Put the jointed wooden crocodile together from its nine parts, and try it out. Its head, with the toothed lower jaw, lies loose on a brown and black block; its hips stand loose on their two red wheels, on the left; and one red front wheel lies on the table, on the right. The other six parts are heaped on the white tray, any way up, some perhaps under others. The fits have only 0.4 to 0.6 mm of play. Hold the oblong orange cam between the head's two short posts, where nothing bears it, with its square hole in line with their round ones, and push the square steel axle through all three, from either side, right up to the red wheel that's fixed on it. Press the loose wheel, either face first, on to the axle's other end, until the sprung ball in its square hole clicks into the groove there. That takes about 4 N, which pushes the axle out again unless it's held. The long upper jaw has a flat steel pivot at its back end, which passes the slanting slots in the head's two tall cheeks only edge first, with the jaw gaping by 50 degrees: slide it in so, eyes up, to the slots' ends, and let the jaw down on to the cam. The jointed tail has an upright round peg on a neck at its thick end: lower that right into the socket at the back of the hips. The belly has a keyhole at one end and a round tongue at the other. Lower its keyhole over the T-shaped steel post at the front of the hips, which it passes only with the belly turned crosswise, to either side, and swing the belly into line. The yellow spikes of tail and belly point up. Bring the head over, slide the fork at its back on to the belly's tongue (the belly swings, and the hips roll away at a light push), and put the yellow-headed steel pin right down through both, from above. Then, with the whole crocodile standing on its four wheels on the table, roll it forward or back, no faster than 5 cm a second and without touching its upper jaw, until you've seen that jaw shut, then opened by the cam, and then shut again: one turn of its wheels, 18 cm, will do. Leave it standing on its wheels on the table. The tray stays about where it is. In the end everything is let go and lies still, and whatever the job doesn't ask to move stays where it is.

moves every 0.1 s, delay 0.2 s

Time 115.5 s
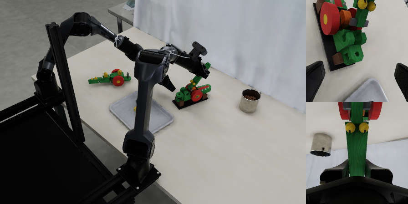C542 R559702521569563535455499589028 L523718512570559461506440420099

R497501502
R498500502
R498500502
R498500502
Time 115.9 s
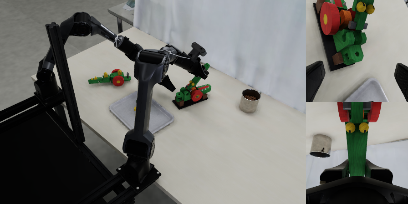C542 R559703521568564536454499589028 L523718512570559461506440420099

hold
hold
hold
hold
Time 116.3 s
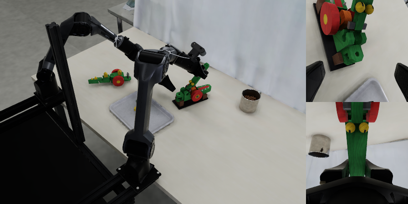C542 R558703522568564536454499589028 L523718512570559461506440420099

hold
R500502500
R499503500
R498504500
R497505499
R497505499
R498505499
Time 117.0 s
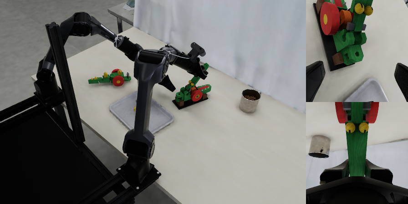C542 R558704522568563536454498589028 L523718512570559461506440420099

R499504499
R499503499
R500502499
R500502499
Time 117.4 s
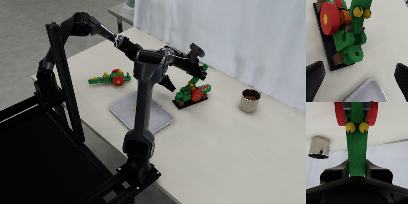C542 R557704522568563537454498589028 L523718512570559461506440420099

R500502499
R500502499
R500502499
R500502499
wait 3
R498504499
R496507498
R495508498
R494508498
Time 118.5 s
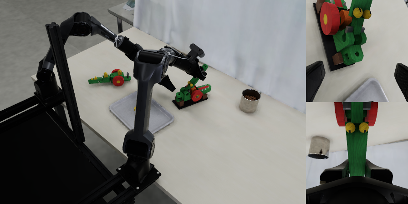C542 R556705521568563537453498588028 L523718512570559461506440420099

R496505499
R497504499
R499502500
hold
